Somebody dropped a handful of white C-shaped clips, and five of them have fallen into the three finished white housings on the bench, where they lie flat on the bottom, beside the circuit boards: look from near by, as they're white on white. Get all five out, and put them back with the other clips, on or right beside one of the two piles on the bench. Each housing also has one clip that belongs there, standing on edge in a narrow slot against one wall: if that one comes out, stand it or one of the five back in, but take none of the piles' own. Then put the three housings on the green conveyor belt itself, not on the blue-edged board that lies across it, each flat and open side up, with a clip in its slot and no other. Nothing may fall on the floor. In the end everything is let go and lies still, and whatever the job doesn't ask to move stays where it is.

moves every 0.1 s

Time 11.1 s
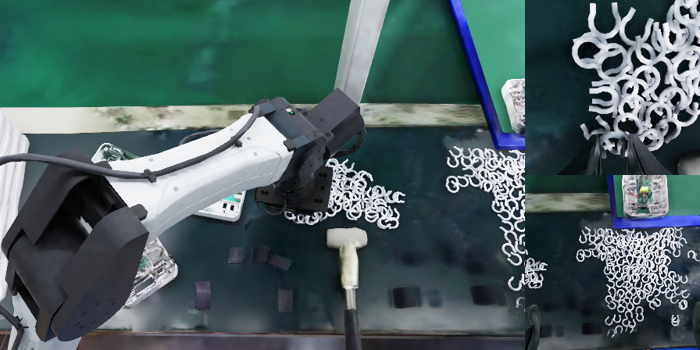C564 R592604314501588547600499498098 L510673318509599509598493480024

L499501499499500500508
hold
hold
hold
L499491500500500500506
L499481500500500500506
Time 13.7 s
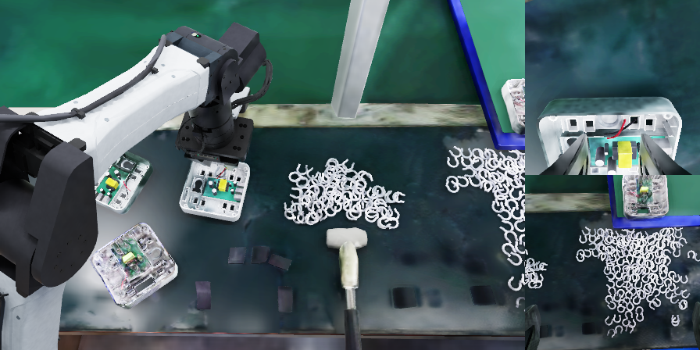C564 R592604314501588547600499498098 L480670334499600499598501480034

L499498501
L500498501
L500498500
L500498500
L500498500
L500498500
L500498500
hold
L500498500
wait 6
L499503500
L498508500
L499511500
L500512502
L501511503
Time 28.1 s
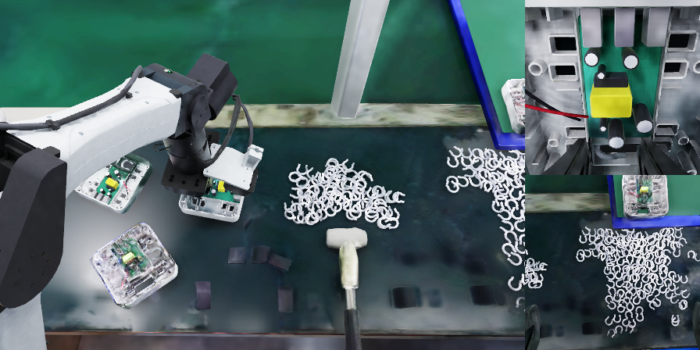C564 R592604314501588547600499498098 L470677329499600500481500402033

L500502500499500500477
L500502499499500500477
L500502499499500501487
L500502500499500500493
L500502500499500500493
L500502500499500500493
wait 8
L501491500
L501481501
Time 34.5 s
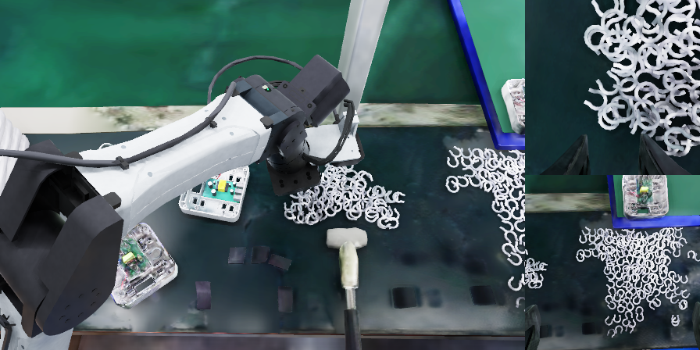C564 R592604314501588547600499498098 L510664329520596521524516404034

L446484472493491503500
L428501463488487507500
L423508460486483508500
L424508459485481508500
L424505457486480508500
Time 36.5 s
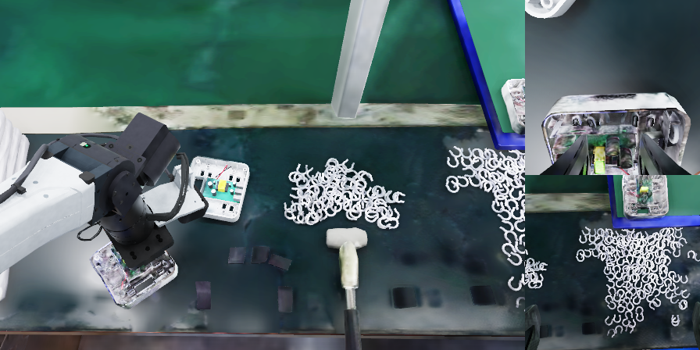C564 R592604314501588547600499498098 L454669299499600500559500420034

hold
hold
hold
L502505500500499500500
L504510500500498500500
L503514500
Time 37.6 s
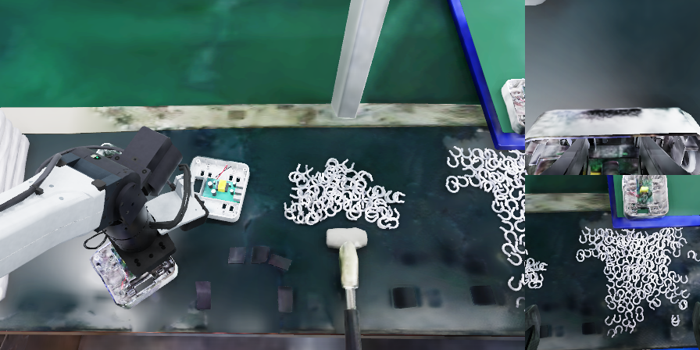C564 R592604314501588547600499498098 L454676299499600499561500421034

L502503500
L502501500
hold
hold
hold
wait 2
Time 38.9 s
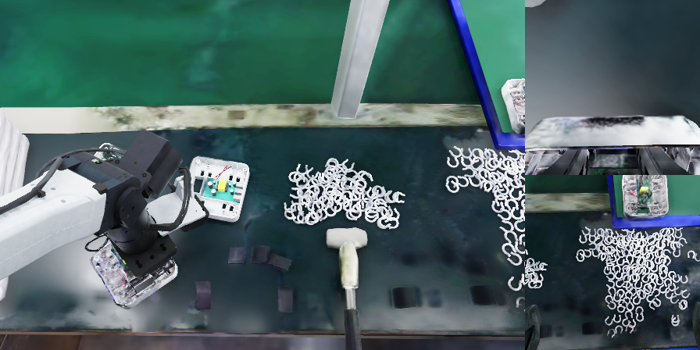C564 R592604314501588547600499498098 L454677299499600500561500421034

L499504498
L499504498
L499504498
L499504498
L499504498
L499503498499500501476
L499502498499500501476
L499502498499500501487
L499502498499500501494
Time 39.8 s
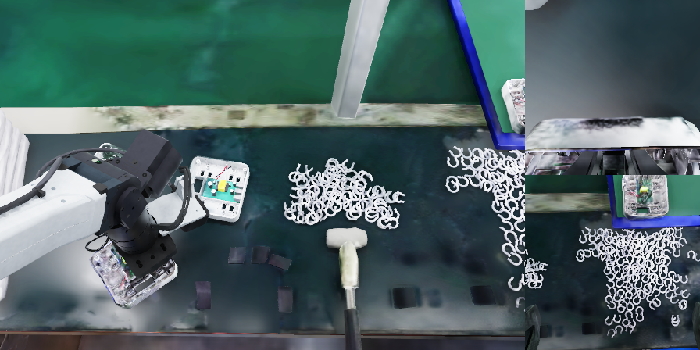C564 R592604314501588547600499498098 L454677299500600500561500421017

L499502498499500501494
L499502498499500501494
L499502498499500501504
L499502498
L499502498
L499502498
L499493498
L499485499
L501469500
L503453502
L515451507502499499500
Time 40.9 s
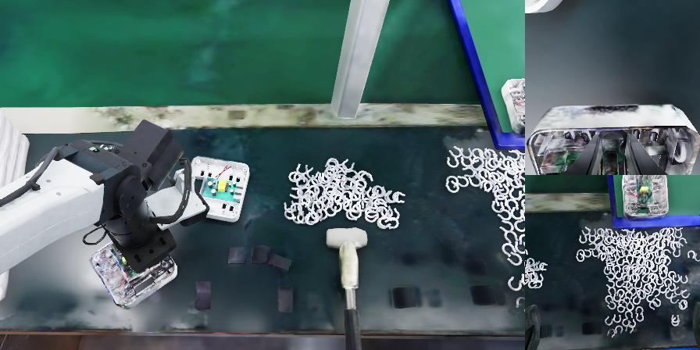C564 R592604314501588547600499498098 L455671300499600499562499421017

L525458507503499498500
L543475509502496497500
L556488512502494497500
L568497518503490495500
L575498522505488493500
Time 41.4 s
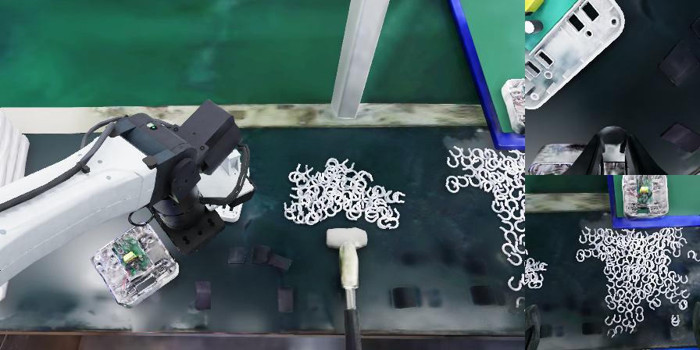C564 R592604314501588547600499498098 L474666304501600501563500422017

L579496527506485490500
L583494531507485489500
L580494529507485489500
L576494526506487489500
L562499521505489491500
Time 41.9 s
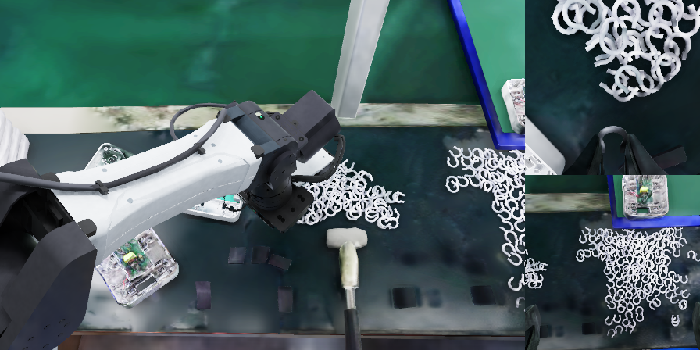C564 R592604314501588547600499498098 L505668314510599509573499432017

L551504518504491493500
L532509513502493495500
L520512509502495496500
L511505507502497496500
L509498506503498496500
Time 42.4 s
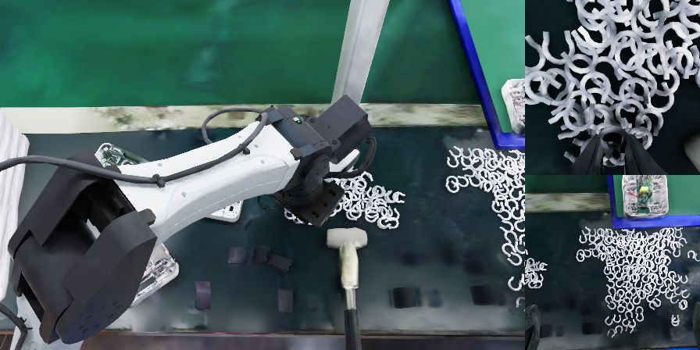C564 R592604314501588547600499498098 L514674317513599511577497437017

L506496504502499497500
L504496502
L503496502
L503496501
L503496501
L502497501
L502497501
L502497501
L502497500
L502497500
L502497500
L501497501
L501497501
L501497501
L501497501
L501497501
L501497501
L501497501
L501497501
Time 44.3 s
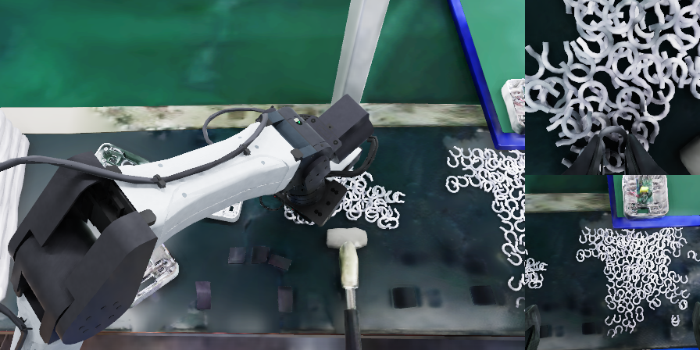C564 R592604314501588547600499498098 L515674318515598512578496437017

L501498501
hold
hold
L499499500500500501514
L499500500500500501512
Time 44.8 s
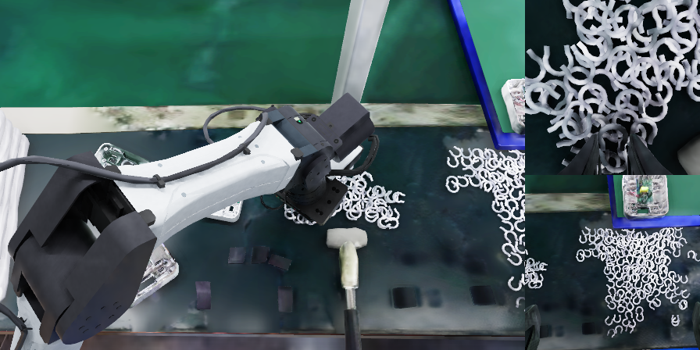C564 R592604314501588547600499498098 L516673318516598513578496437025

L499500499500500501507
L498501499
L498502499
L498501499
L499492499
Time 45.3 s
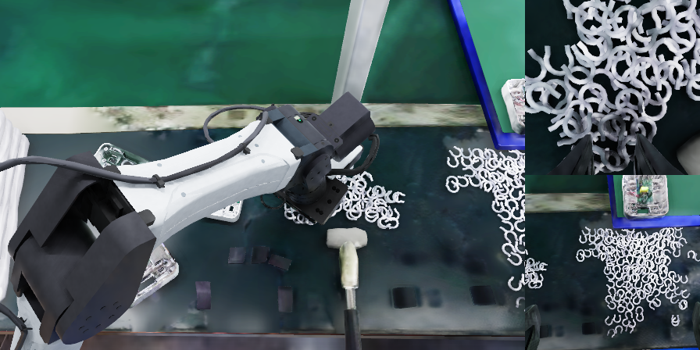C564 R592604314501588547600499498098 L516673318515598512578496437028

L499483500
L491471502500500500506
L483463505500499500506
L460468509499498501500
L442475515498497502500
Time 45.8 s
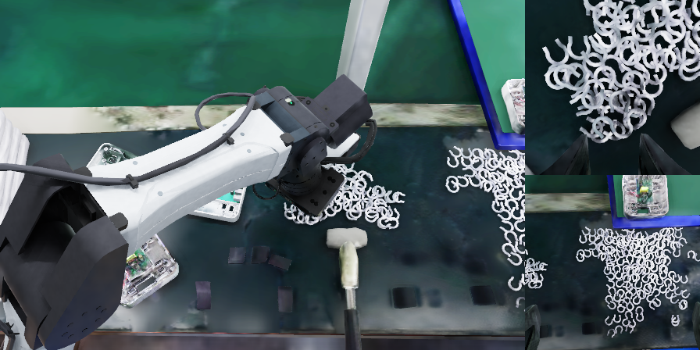C564 R592604314501588547600499498098 L511664319515598512579496438034

L423486519496495503500
L413497518494494505500
L413503515492495506500
L416503513492496506500
L417501512492496506500
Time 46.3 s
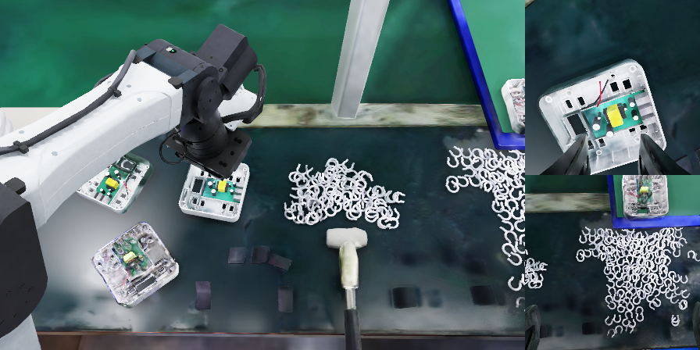C564 R592604314501588547600499498098 L477661329507599508587498450034

L417500511492496506500
L418500510493497505500
L420500509493498505500
L432505506494500504500
L443510505495501504500
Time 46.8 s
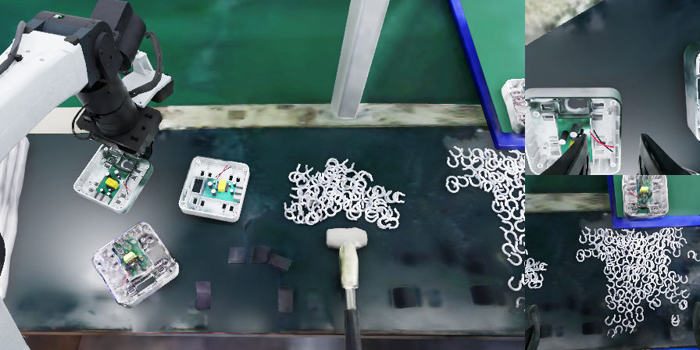C564 R592604314501588547600499498098 L446661336502600502592499460034

L463521503496503503500
L477532501497503502500
L488532498496503502500
L493527497496503501500
L496517499497502501500
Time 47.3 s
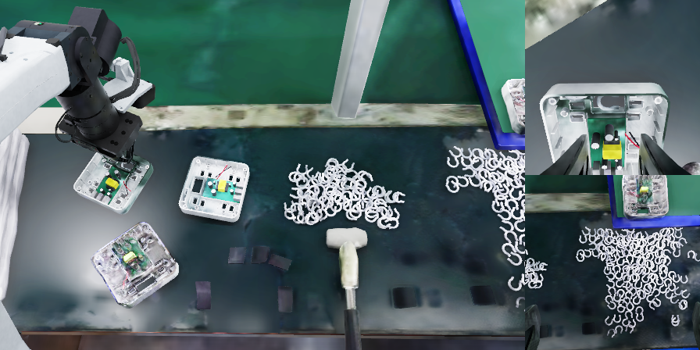C564 R592604314501588547600499498098 L440666337500600501591500458034

L496512499
L495512497497501501500
L495512496497501501500
L496511496497501501500
L496508496
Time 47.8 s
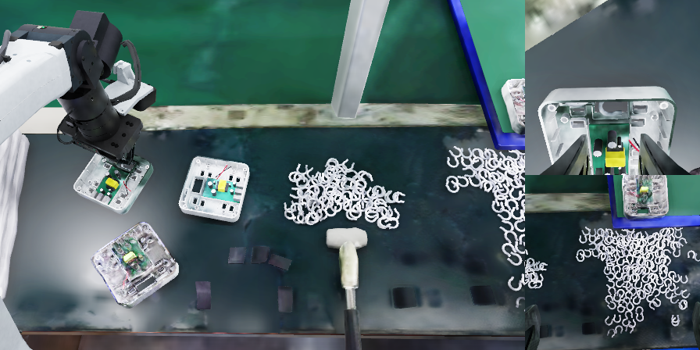C564 R592604314501588547600499498098 L439668337500600500590500457034

L498504498
hold
hold
hold
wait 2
L499506499500498500500
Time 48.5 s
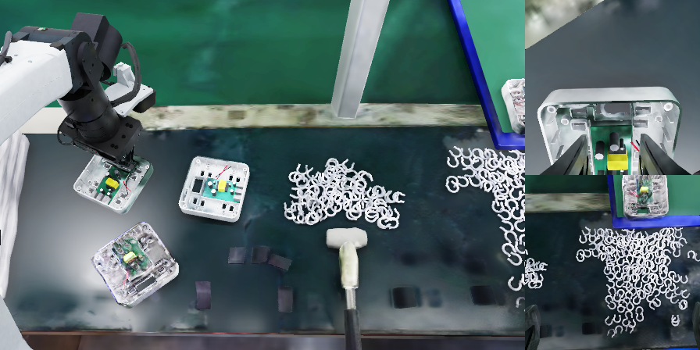C564 R592604314501588547600499498098 L439669337499600499590501457034

L498513498500497500500
L498518499500497500500
L499520501500497500500
L500515504501497499500
L500510505502498499500
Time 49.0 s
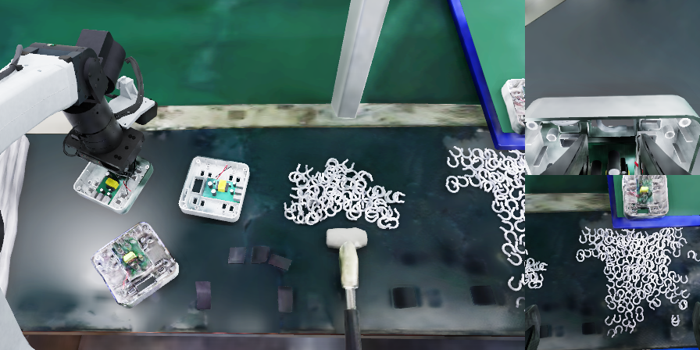C564 R592604314501588547600499498098 L438675335499600497591500458034

L501504504502498499500
L501503503
L500503503
L500502503
L500502503
L501502503
L501502502
L500502502
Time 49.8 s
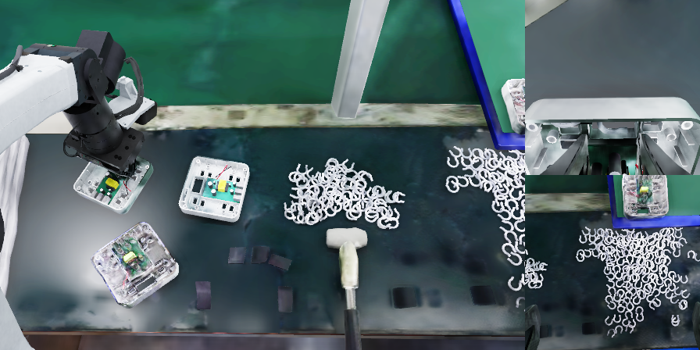C564 R592604314501588547600499498098 L438675335499600498591500458034

L500506502
L500510502
L500509502
L500509502
L500509502
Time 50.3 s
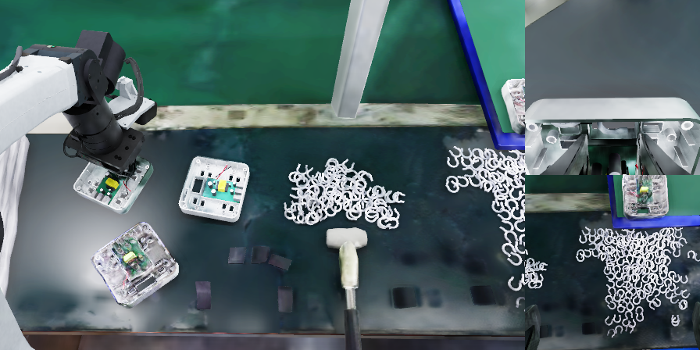C564 R592604314501588547600499498098 L438675335499600498591500459034

L500509502
L500509502
L500509502
L500509502
L500509502
L500503502
L500498502
L500492502
L500485502
L500480502
L500474504
L501476503
L502480502
L502483500
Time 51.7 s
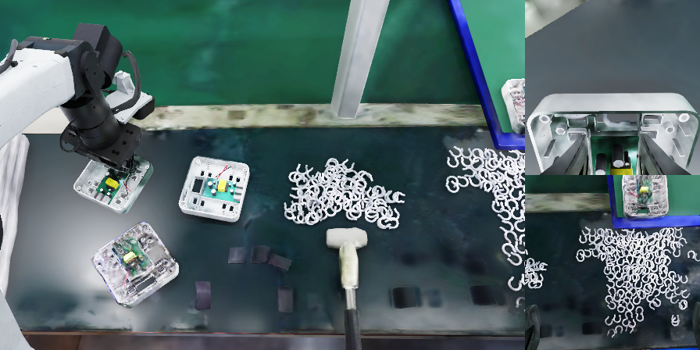C564 R592604314501588547600499498098 L438673336499600498591500459034

L502484501
L502484502
L502484503
L502485503
L501488502
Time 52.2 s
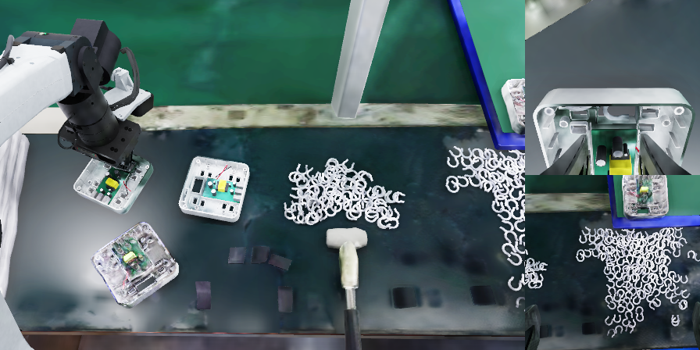C564 R592604314501588547600499498098 L438670336499600498591500459034

L501492501
L501497500
hold
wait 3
L503508500
L506514500
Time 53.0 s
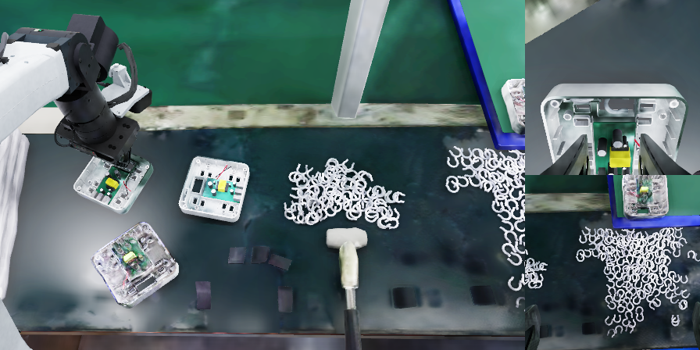C564 R592604314501588547600499498098 L438669336499600499591500460034

L505520500
L504526498
L502526497
L500524498
L500520497
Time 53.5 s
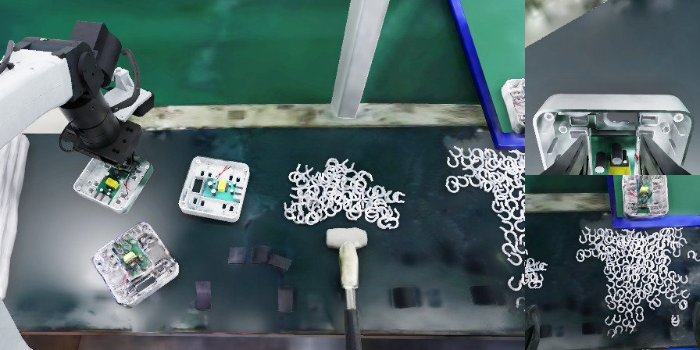C564 R592604314501588547600499498098 L438672337499600501592501460034

L500518497
L499518495496501501500
L499518494496501501500
L499518494496501501500
L499517494496501501500
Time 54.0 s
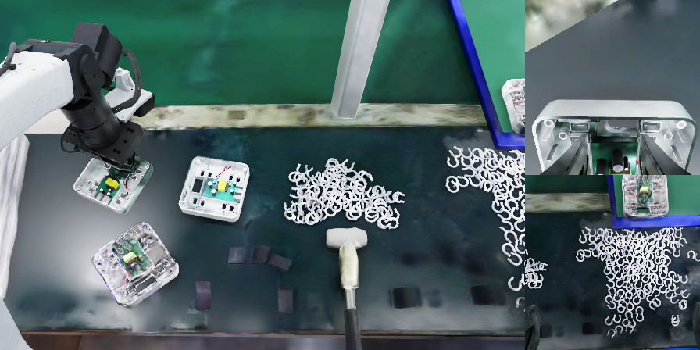C564 R592604314501588547600499498098 L438673337499600501592501460034

L499514495496500501500
L500508497
L500506499
L500509498
L500507499
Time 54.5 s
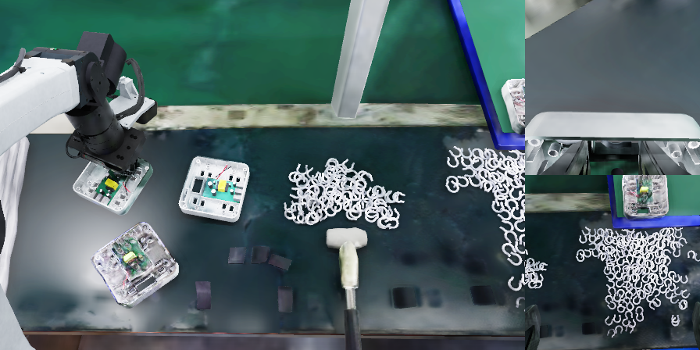C564 R592604314501588547600499498098 L438677336499600499592501460034

L500504499
L500504498
L500504498
L500504498
L500504498
L500504498
L500503498
L500503498499500500476
L500502498499500500476
L500502498499500500486
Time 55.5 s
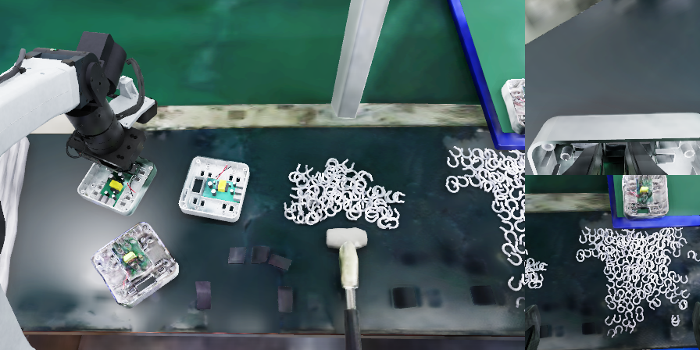C564 R592604314501588547600499498098 L438677337499600500592501460017

L500502497499500500494
L500502497499500500494
L500502497498500500494
L500502497498500500504
L500502497
L500502498
L500502498
L500493498
L500484498
L502467498
L503451499
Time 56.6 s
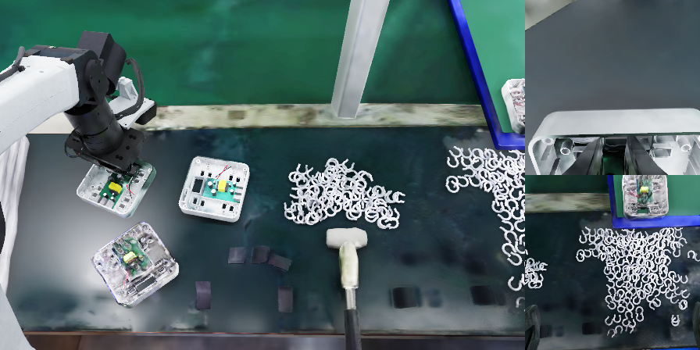C564 R592604314501588547600499498098 L438675336499600497592500460017

L517449500502499499500
L529454497503498498500
L551466490504494497500
L566473489506489495500
L578477490509483492500
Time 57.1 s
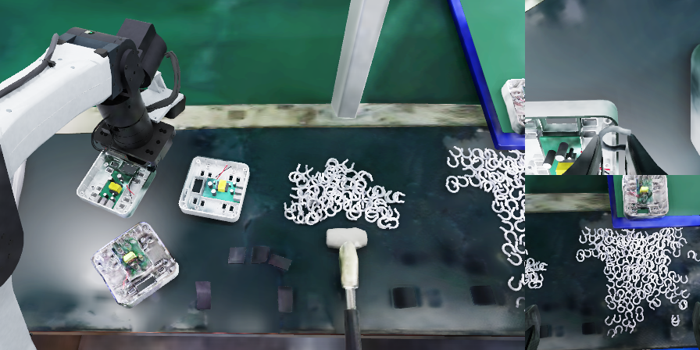C564 R592604314501588547600499498098 L454669332499600497592500461017

L582479492511479489500
L583480494511475487500
L584482495511472486500
L585483496510471485500
L587484498510471485500
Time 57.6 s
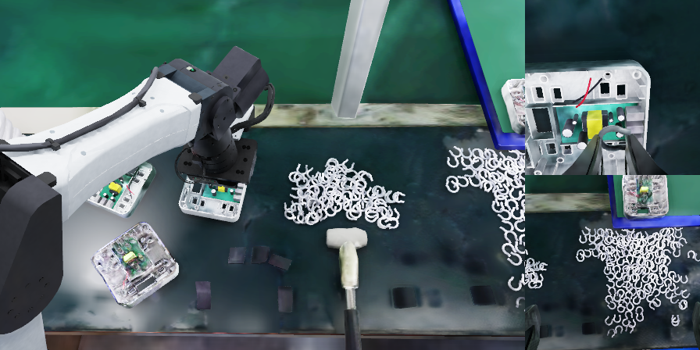C564 R592604314501588547600499498098 L487668325508600506598493482017

L585486501508473485500
L583488502507475485500
L568494504506479488500
L556498505505482490500
L536503509505486492500
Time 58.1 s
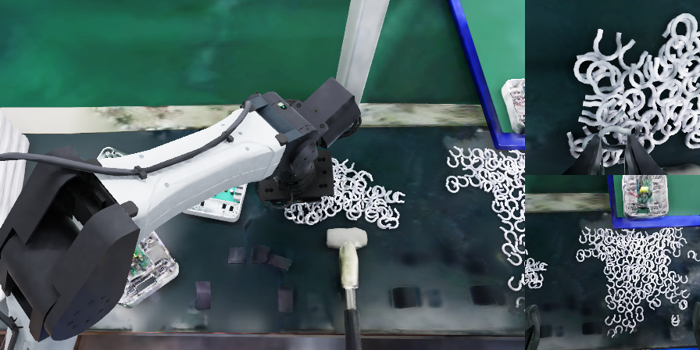C564 R592604314501588547600499498098 L513671321517598512598483501017

L522506511505488493500
L512500512506492495500
L507495511505494496500
L505492510505496497500
L504492509504498498500
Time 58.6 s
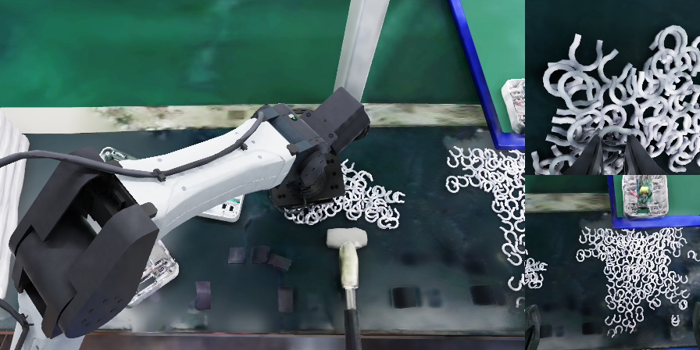C564 R592604314501588547600499498098 L518674322520597515597478509017

L503492507504498499500
L503492507504499499500
L503492506503499499500
L503492505
L503493504
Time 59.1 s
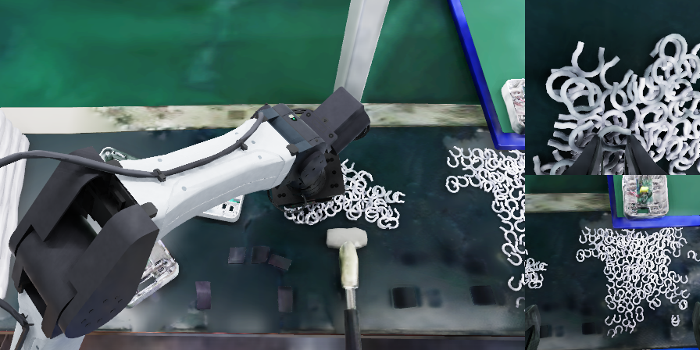C564 R592604314501588547600499498098 L518674323520597517597479510017

L503493503
L503494502
L502495501
L501496501
L500497500
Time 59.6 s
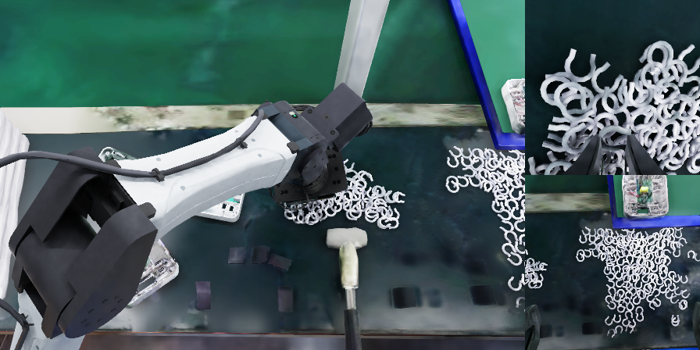C564 R592604314501588547600499498098 L519673324521596518597477510017

hold
hold
L499499499500500500514
L499499499500500500512
L499499499500500500508
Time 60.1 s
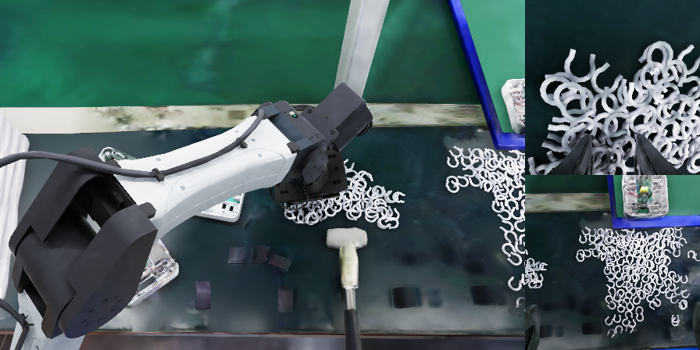C564 R592604314501588547600499498098 L519673324521596518597477510029

hold
hold
hold
L499490499
L499481499
L491470497500499501500
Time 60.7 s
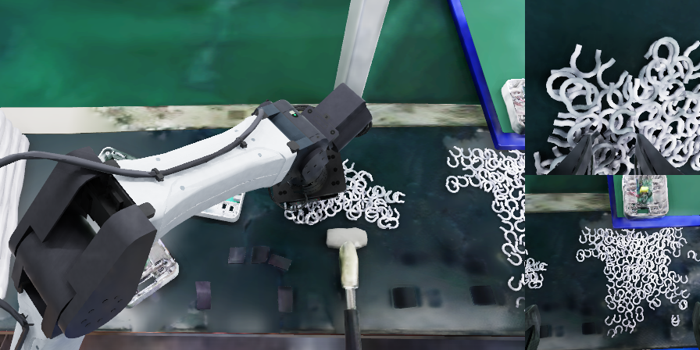C564 R592604314501588547600499498098 L518672324519597517597479510029

L486458496502497501500
L466462489504492504500
L449472484505488508500
L429489477507481514500
L419500475509476519500
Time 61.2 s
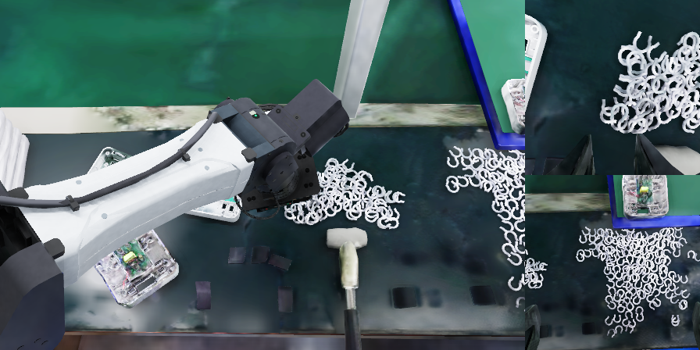C564 R592604314501588547600499498098 L502660317510596524597485521029

L415503475512472521500
L416500476516470521500
L418497478518471519500
L418496480519473517500
L428502484517478514500
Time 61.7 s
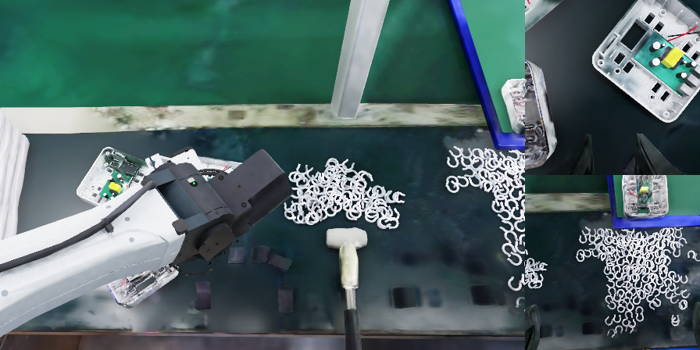C564 R592604314501588547600499498098 L472660306479590538587499549029

L437507486515482512500
L458518492511488509500
L474526497509492507500
L488520502506495504500
L495512504505497502500
